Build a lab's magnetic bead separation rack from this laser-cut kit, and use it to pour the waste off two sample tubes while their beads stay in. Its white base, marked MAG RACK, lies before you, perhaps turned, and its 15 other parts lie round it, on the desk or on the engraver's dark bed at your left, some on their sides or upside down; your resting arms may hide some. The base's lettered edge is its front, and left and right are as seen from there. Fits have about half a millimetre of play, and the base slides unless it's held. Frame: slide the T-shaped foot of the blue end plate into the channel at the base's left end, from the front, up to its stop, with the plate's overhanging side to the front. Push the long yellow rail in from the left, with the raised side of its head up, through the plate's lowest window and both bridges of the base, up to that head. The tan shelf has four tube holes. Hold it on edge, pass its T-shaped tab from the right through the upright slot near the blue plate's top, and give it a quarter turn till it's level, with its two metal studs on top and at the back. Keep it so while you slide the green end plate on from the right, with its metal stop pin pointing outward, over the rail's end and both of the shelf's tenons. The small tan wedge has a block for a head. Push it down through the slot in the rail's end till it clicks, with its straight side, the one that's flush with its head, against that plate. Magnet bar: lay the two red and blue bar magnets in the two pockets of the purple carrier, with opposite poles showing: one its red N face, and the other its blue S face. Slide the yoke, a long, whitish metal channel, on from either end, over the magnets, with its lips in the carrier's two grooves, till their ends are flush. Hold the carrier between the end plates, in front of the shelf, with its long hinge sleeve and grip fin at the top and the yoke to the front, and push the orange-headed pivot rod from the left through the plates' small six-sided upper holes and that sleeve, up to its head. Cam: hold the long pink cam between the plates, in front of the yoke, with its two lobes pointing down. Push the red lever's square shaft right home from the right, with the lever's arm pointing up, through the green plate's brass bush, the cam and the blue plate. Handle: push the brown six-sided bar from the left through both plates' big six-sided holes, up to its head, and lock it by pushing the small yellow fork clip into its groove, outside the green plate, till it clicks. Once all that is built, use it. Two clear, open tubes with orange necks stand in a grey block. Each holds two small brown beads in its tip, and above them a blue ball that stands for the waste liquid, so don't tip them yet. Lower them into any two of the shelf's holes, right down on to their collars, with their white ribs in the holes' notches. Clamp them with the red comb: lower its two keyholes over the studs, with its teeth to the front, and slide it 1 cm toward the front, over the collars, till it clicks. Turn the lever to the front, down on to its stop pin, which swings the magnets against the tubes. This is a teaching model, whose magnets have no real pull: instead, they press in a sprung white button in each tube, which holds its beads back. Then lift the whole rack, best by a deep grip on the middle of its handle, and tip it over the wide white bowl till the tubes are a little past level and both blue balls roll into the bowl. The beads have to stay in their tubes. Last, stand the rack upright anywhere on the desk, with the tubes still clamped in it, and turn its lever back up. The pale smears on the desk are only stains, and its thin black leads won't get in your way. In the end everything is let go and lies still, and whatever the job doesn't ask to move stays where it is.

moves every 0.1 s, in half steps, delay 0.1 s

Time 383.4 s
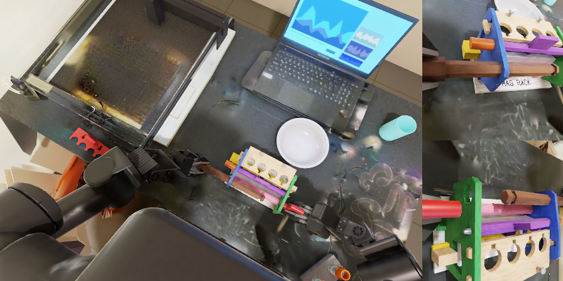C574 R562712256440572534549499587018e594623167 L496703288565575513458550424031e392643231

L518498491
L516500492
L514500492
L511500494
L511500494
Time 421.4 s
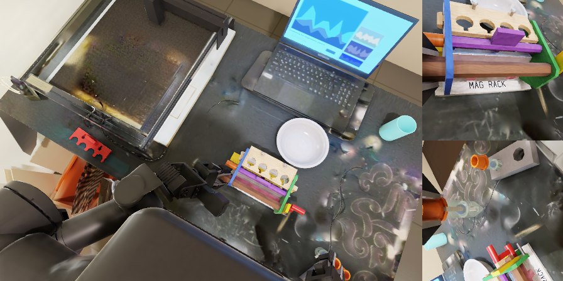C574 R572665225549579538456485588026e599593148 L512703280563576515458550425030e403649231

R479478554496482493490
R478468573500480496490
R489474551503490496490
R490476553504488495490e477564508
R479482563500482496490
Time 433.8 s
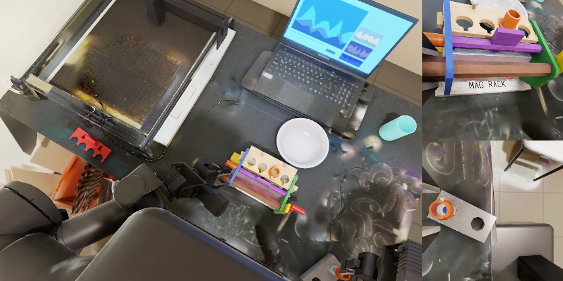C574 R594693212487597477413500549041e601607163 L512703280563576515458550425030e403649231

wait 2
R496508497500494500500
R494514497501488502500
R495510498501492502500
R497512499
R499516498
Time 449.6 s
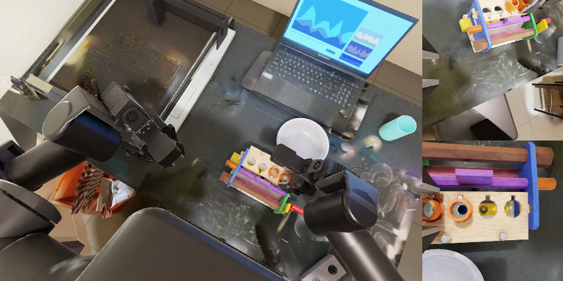C574 R557696277478597513549500587041e589631193 L478664286536589471427508432025e388637260

hold
hold
L496504505e498498501
L482518514497500504500e493494499
L464538526496500509500e487490498
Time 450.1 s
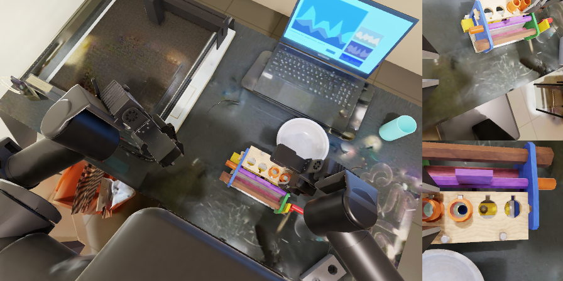C574 R557696277478597513549500587041e589631193 L478665287536589471426508433025e386636261

L443554537493500513500e481484494
L424566545491498514500e474478493
L405572551489496513500e470474491
L385572552486494512500e468470492
L370568553487492509500e467466493
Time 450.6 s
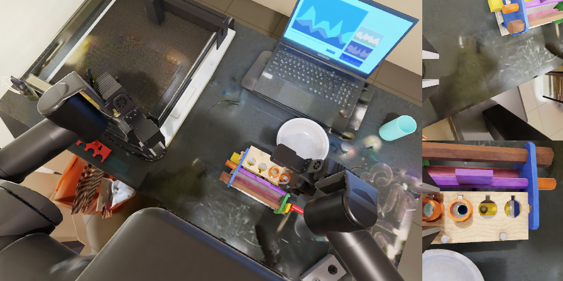C574 R557696277478597513549500587041e589631193 L460679297528589464426496433025e381631260

L359558550489490508500e467462493
L350544546491486505500e467460493
L349530544493484499500e469460494
L349516540496484497500e472460499
L357502538501484497500e475460500
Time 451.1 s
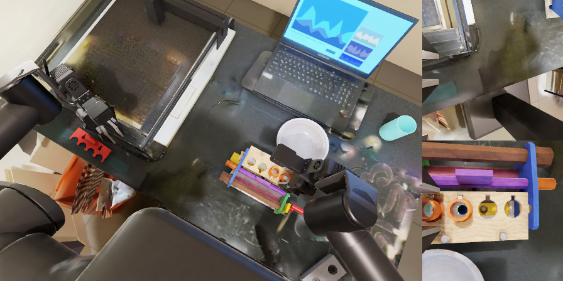C574 R557696277478597513549500587041e589631193 L426690308530586459432490428025e373622258

L366492533503482496500e478462501
L380484530506484494500e482466500
L397480523509486495500e485470501
L417478519510488497500e487476500
L437482513506492499500e491482500
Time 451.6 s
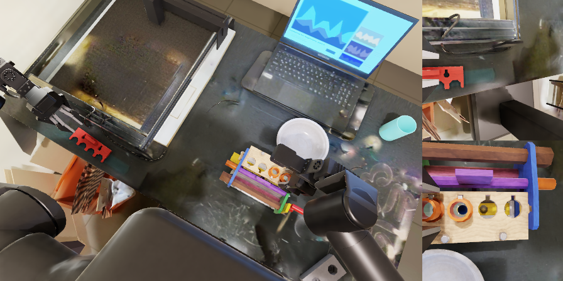C574 R557696277478597513549500587041e589631193 L397687316540586468441497419025e369614259

L462488509504494500500e495488503
L484494504e497494499
L496498502
hold
hold
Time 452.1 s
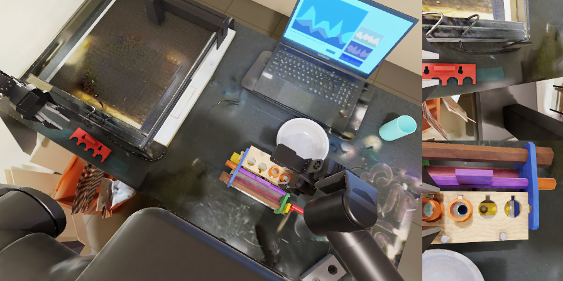C574 R557696277478597513549500587041e589631193 L390685317541587472444500417025e368613259

hold
L496512502e505506504
L491544505502496499500e516524512
L493582504503494501500e530546523
L504606498e545558533
L520604496500500496500e553556544
L530582497498504496500e551544545
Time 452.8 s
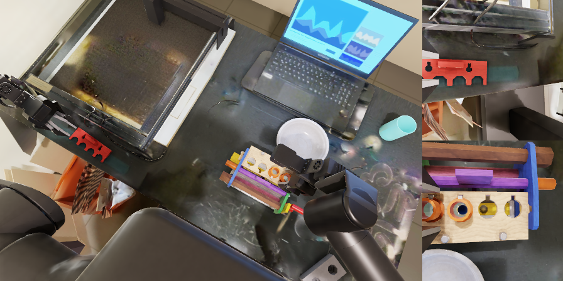C574 R557696277478597513549500587041e589631193 L388700316540588473445500416025e373619263

L526548502e536526533
L516516505e516510517
L505504502
hold
hold
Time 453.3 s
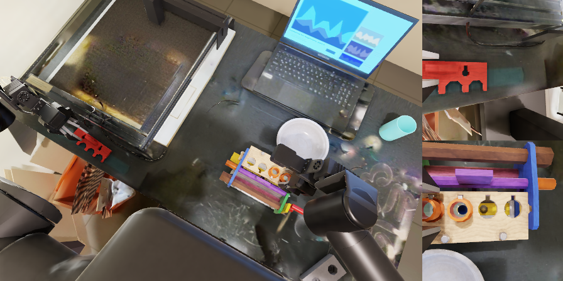C574 R557696277478597513549500587041e590631193 L392712316541587472444500417025e380625268

hold
R509466495
R515432490
R510404485513498495495
R499394478526494493495
R485418467534494491500
R478444459536494490500
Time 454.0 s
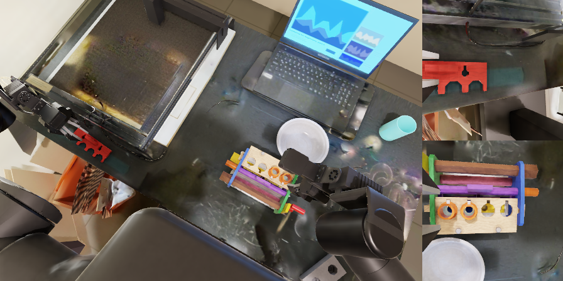C574 R558677274481595524547487587037e595625186 L392712316541587472444500417025e380625268

R467476450532494492500
R467490454534494491500
R462508450530492493500
R462518450530494493500
R461530453529494491500
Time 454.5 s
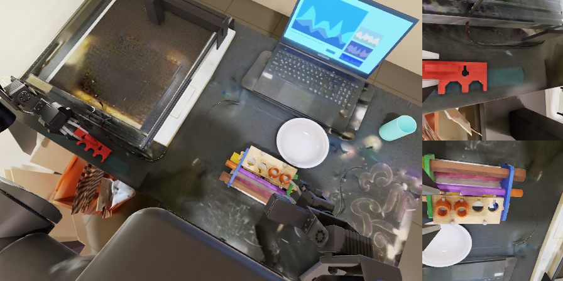C574 R552671266489583555540453579037e594621164 L392712316541587472444500417025e380625268

R457538453529494491500
R456550455528494494500e477488440
R457560457528494492500
R461572464526494493500
R460574471522494495500
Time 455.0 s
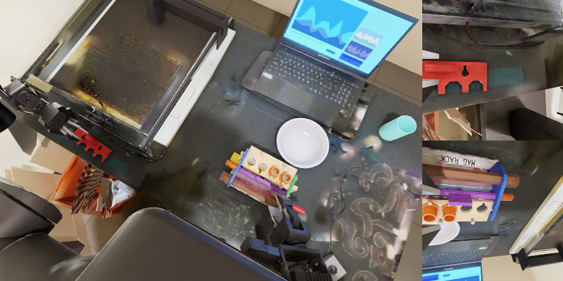C574 R544677260493563577531428562037e590617150 L392712316541587472444500417025e380625268

R476556481515498494500
R481546490510498497500
R485538501511498499500
R488536504508498498500
R491528505505498497500
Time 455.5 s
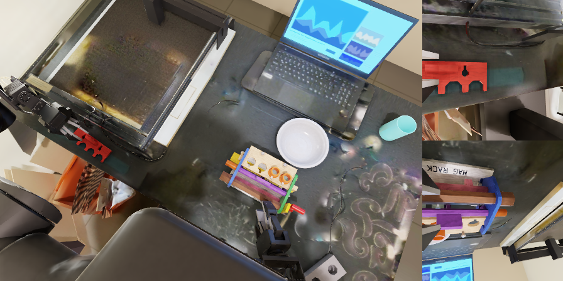C574 R537691257492549587526417549037e583623147 L392712316541587472444500417025e380625268

R493520504505500497500
R495516503506500499500
R495514503
R496512502502498499500
R495510503
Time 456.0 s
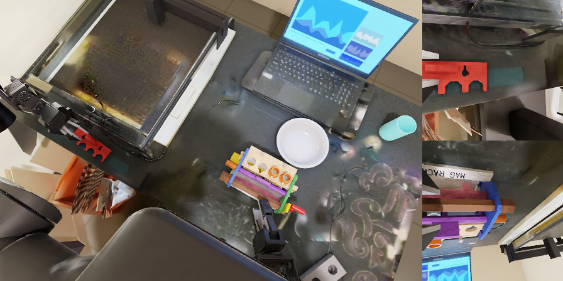C574 R536695258493546589525415546037e581627147 L392712316541587472444500417025e380625268

R496512502504500498500
R496510502
R496508500
R498504501
hold
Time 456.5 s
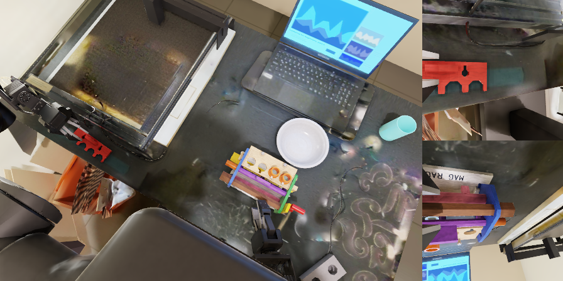C574 R536698258493544590524414544037e579629148 L392712316541587472444500417025e380625268

hold
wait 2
R498502505503500501500
R498504508
R500506509
R499504507
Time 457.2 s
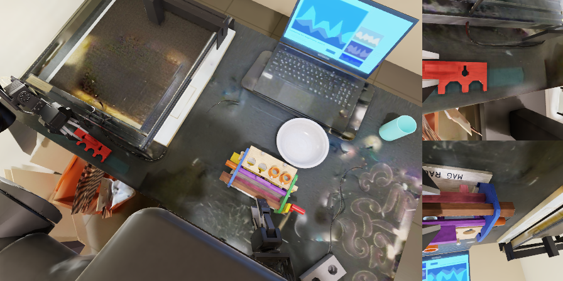C574 R535698259493543590524413543037e579630149 L392712316541587472444500417025e380625268

R499504507
R498504508
R498506510
R498506510
R500504509
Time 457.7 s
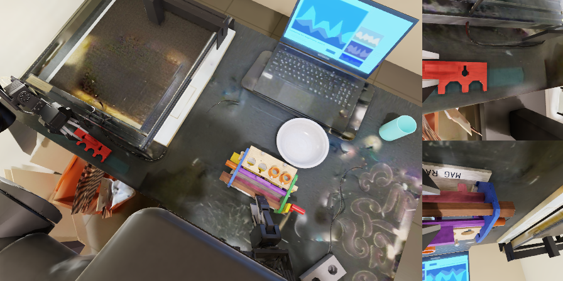C574 R535699262493543590524413543037e578631150 L392712316541587472444500417025e380625268

R498504510
R498506510
R498504510
R498504505
R498504505
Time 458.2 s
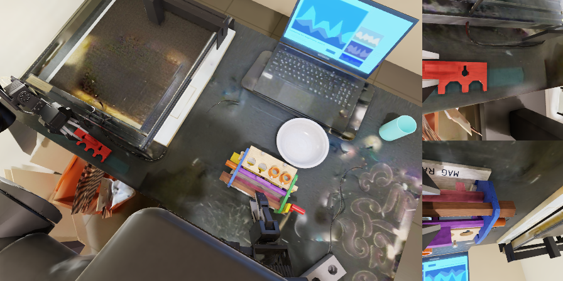C574 R535700264493543590524413543037e577633151 L392712316541587472444500417025e380625268

R499504507
R500504509
R498504510
R498506510
R498506510
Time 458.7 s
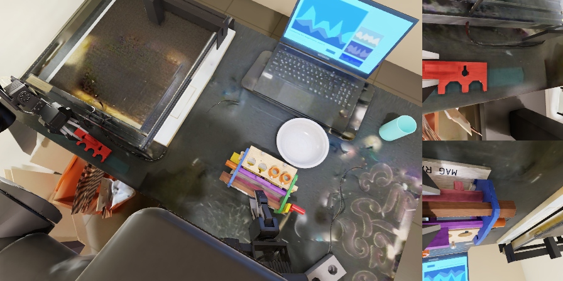C574 R535701266493543590524413543037e576634152 L392712316541587472444500417025e380625268

R500504509
R498504510
R499504507
R498504505
R499504507
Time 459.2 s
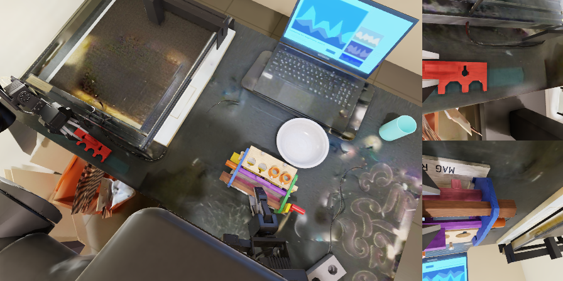C574 R535702268493542590524413543037e575636154 L392712316541587472444500417025e380625268

R498504505500500500463
R501502502500500500463
R500500500500500500476
R500500500500500500481
R500500500500500500481
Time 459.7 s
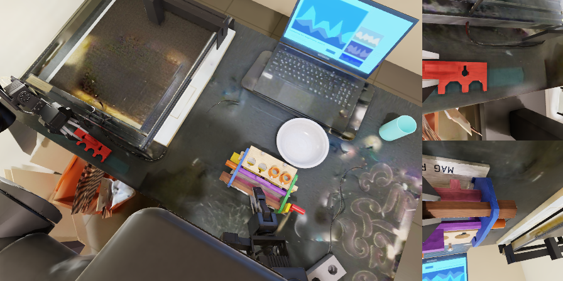C574 R534703269493543590524413543020e575636154 L392712316541587472444500417025e380625268

R500500500500500500481
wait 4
L502506499
L505510497
L505510497
L505508497
L505508497
L505508497
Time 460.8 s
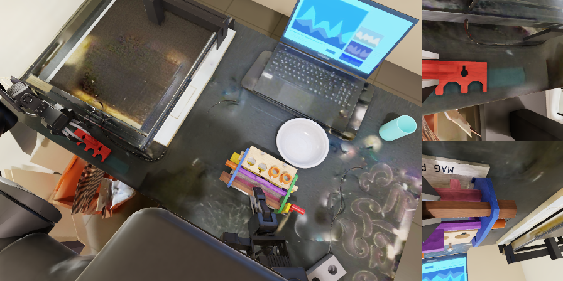C574 R534703269493543590524413543020e575636154 L393714315541587472444500417025e381626269

L505508497
L505508497
L505508497
L505508497
L505508497
